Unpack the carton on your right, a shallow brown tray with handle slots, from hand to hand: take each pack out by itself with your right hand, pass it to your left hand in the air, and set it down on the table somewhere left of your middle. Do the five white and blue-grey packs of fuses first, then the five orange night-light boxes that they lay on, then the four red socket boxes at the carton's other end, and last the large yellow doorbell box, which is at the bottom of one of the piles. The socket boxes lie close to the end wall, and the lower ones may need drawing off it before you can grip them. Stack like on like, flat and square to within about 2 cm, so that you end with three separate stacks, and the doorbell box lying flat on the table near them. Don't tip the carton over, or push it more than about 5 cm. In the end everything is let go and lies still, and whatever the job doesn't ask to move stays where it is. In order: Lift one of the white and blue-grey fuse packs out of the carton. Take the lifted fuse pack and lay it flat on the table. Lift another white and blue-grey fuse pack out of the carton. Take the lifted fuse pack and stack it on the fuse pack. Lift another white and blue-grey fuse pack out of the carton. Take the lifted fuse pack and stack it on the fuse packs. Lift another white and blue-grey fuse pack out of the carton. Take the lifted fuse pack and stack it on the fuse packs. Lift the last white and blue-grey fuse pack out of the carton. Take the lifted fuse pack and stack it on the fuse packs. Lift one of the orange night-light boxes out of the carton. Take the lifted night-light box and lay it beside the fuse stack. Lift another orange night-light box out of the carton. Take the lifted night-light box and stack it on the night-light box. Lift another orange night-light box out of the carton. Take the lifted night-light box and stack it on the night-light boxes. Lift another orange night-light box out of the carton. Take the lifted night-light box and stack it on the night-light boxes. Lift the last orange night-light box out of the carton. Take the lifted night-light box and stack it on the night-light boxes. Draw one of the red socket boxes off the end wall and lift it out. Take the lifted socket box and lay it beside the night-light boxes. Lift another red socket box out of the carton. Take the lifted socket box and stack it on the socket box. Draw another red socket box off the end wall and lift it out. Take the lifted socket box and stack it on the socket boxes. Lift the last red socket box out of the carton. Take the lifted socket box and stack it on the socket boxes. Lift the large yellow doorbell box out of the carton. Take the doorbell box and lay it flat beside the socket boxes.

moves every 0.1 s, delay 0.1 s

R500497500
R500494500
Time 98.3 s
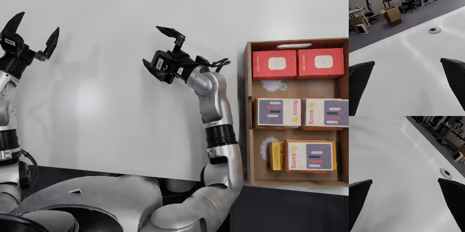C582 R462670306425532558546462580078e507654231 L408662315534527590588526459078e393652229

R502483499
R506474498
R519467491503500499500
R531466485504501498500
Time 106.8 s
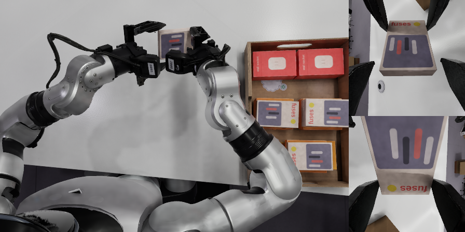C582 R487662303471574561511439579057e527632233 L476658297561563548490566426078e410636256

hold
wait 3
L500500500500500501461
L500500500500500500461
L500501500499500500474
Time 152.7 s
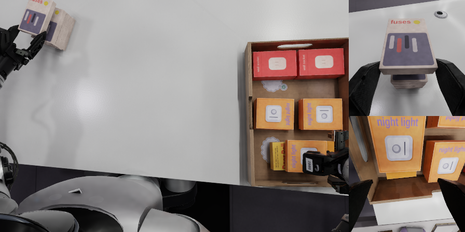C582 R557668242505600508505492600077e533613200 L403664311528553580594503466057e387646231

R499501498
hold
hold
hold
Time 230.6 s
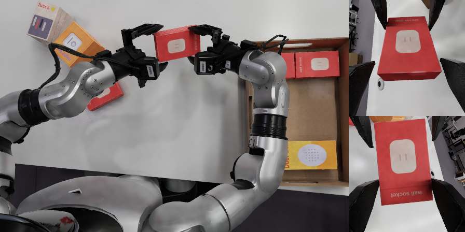C582 R484659300423547543508440580058e521639235 L475660297561559553497568427076e406631258

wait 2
L500500500500500500463
L500500500500500500463
L500500500500500500476
L500500500500500500486
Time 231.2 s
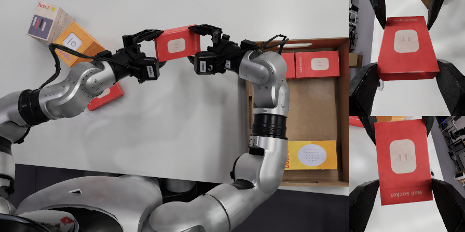C582 R484659301423547543508440580058e521639235 L475660297561559552496568427055e406631258

L500500500500500500486
L500500500500500500486
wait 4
R500501499500500500514 L499499500
R501501500500500500508
R508503501499501499505 L492498498
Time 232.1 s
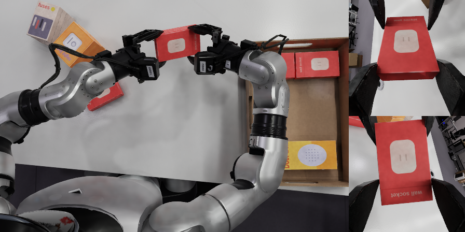C582 R484659300423547543508440579063e521639235 L475660297561559553497568427054e405631257

R516505502497502499500 L487497495498500498490
R530505502489504494500 L475496486493498494490
R541503502482507489500 L467495479488496490490
R555504498473511479500 L455495470483493486490
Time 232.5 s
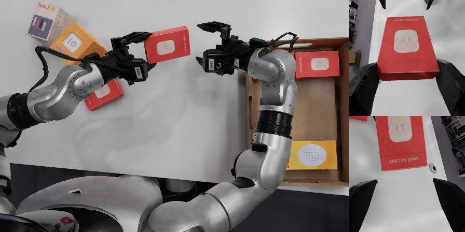C582 R491660301426553542507445583066e522636237 L468661295561560552501565424054e399632254

R562506493467512472500 L449494465480492482490
R569511486471513464500 L445498464478491479490
R572515480477512460500 L446502466477492477490
R564526477487509465500 L450509471479493476490
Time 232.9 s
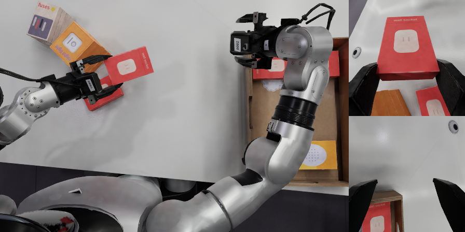C582 R513661299455585529505470595066e525625240 L447664282565562545523540411054e382635237

R552528481496506471500e513491481 L449517478480492477490
R533531487501503482500e509499483 L457522487485492481490
R519532492501501490500 L464523491488494484490
R505526498 L479517495494497490490
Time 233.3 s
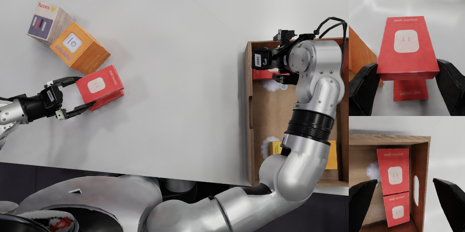C582 R531670293486596526503474597066e529622235 L431671273574556538539511409054e375635219

R505517498 L488512496496498494490
R504510497 L497505497498500497490
R504506497 L499503497
R503504498 L500502497499500498489
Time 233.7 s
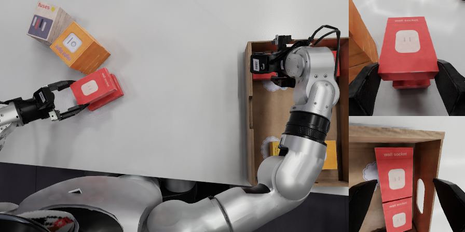C582 R531675293487595527502473596066e529624235 L427675273576553538542505409052e376636217

R503504498 L501501497499500499489
R503504498 L501501497499500499489
R503503498 L501501497
R502502499 L501501497
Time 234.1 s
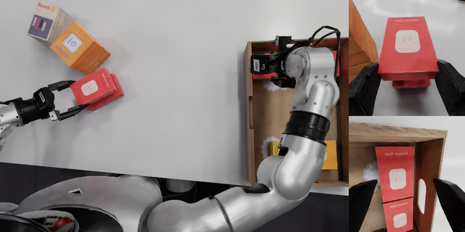C582 R531676293487595527502474596066e528624235 L427675273576552538542504410052e376636217

R501502499 L501501497
hold
hold
hold
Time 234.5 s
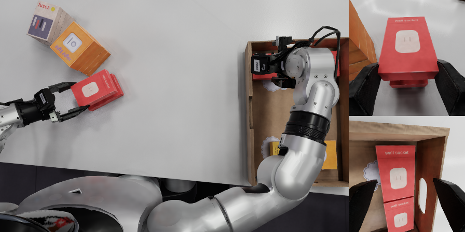C582 R532676293487596526503474596066e528624235 L427675272577552538542503409052e376636216

hold
R501502499500501499500
R502503500499501497500 L500501500
R504507500499502493500 L500505500500500499490
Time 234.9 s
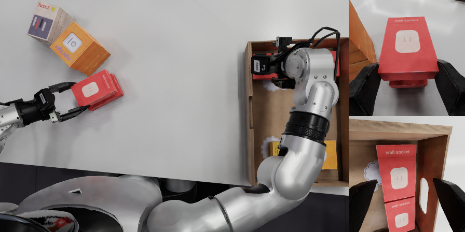C582 R532677293488596526503474597066e528624235 L427675272577552537542503409052e376637216

R506511500499503490500 L500508501
R504516501500502492500 L500513501500500499490
R504519501500502494500 L500515500
R502518500500501497500 L500514501
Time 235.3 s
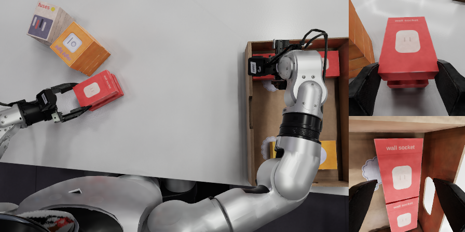C582 R533681293497597525503475597066e528626235 L427678272578551538543501410052e377638216

R503516499499501498500 L499513501
R502511499496500499500 L500509501
R502509498493500499500 L500506501
R501505499493499499500 L501502501
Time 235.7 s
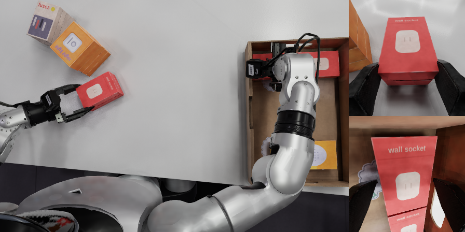C582 R534687292499597522504478597066e527628236 L427682272578550538543501410052e378641217

R503505497493500499500
R502503498495500499500
R502501498497500499500
R501499496
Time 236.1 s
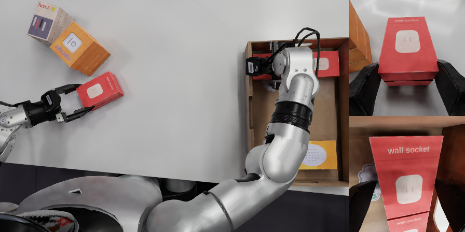C582 R534689292499599516504484599066e525628240 L427682272578550538543502410052e378641217

R501499494
R500499487
R500498482
R499497484
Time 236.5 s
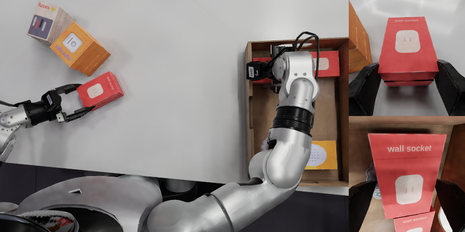C582 R535689288501599515502485599065e526628237 L427682272578551538542502409052e379641217

R497496491
R499496498
R501496501500501500500
R508497503495501494500
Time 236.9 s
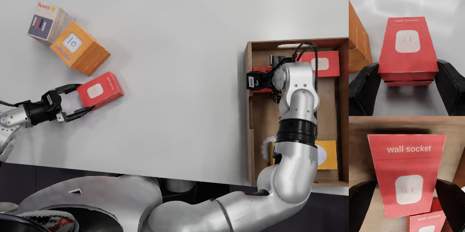C582 R535689284501599514502486599065e529627233 L427682272578551538542502409052e379641217

R514497504492502489500
R520499501488502484500
R525500499487502482500
R521500497489502485500
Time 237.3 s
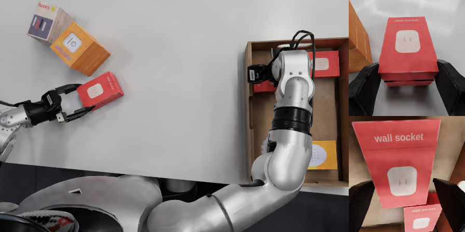C582 R538688285512599505502495600065e526627238 L427682272578551538542502409052e379641217

R517500496492501489500
R510499497495501494500
R504499500498500498500
hold
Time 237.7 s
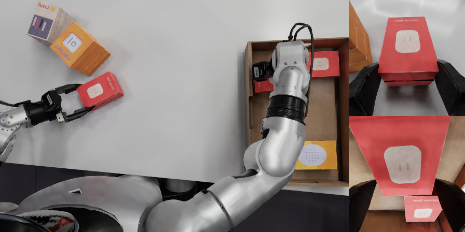C582 R543689285523597497504503600065e524627242 L427682272578551538542502409052e379641217

hold
R500498501
R500498501
R500498501
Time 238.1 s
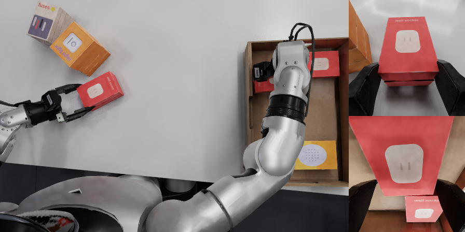C582 R544689284523597496503503600065e523627242 L427682272578551538542502409052e379641217

hold
hold
hold
hold
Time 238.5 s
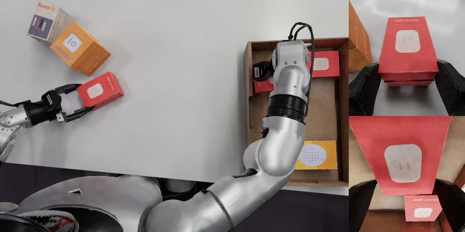C582 R544688285523597496503503600065e523627242 L427682272578551538542502409052e379641217

R500500501500498500475 L499500500500500499526
R500500501500495500475 L500500500500500499526
R501500500500495500484 L499496500500499500519
R501500500500495499488 L500490500
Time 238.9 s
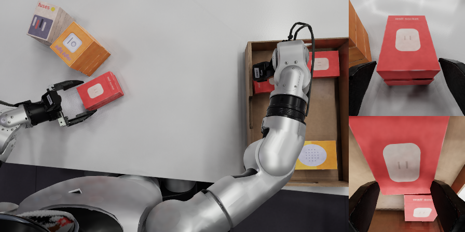C582 R544688284523597497500503600053e523627242 L427682272578551537542502409075e378641217

R501500500500497499488 L502474500
R500501499500498500488 L503460502500500500500
R500500499 L511445505504502503500
R500499499 L520438508507504505500
